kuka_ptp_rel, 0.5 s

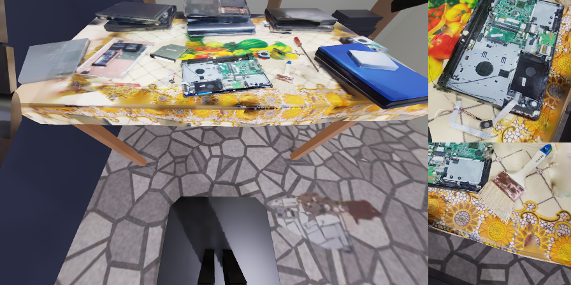R joints -87 68 50 -124 -88 -34 89, 498 -288 250, 60 23 -77, 35 -94 0, 99. L joints 72 -44 -32 85 93 -24 -88, 616 219 246, 37 -66 -65, -87 -49 1, 99. Torso joints 160. Base. Camera 219 27 295, 50 0 -87, 1 -100 0

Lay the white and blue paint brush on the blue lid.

R: GRIP(99.0)
SET_base({forward 18.1, left 16.6, turn_left -0.35})
